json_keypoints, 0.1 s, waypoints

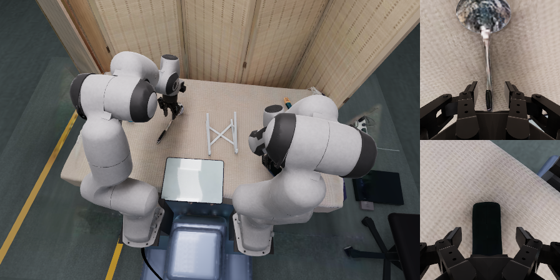R 259 -353 71, -31 -24 -92, -63 77 1, 77. L 487 193 84, -27 10 -96, -39 -92 2, 38. Camera -169 -47 1103, 46 2 -89, 6 -100 2
{"right": {"points": [296.4, -323.7, 181.0, 289.8, -390.4, 70.3, 228.5, -315.4, 71.1]}, "left": {"points": [520.0, 181.1, 198.4, 475.7, 166.3, 84.1, 498.5, 219.7, 83.1]}}

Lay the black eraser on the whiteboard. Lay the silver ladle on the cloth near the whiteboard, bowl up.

{"right": {"points": [294.8, -327.1, 180.1, 290.2, -394.3, 69.7, 227.7, -320.7, 69.7]}, "left": {"points": [524.7, 183.1, 196.9, 479.7, 169.0, 82.8, 502.3, 222.0, 81.9]}}
